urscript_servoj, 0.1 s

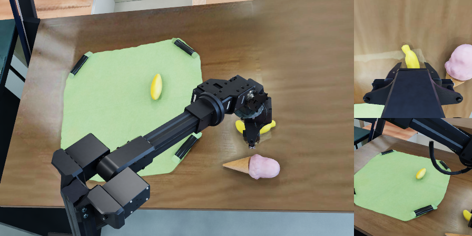R joints -36 22 9 -2 57 51, 293 -218 18, 1 0 -100, -100 -6 -1, 38. Camera -9 -261 730, 40 23 -89, 11 -97 -21
servoj([-0.6294, 0.3916, 0.1505, -0.0398, 0.9930, 0.8963])
rq_move(81)

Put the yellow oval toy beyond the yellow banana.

servoj([-0.6293, 0.3786, 0.1430, -0.0393, 1.0109, 0.8956])
rq_move(70)
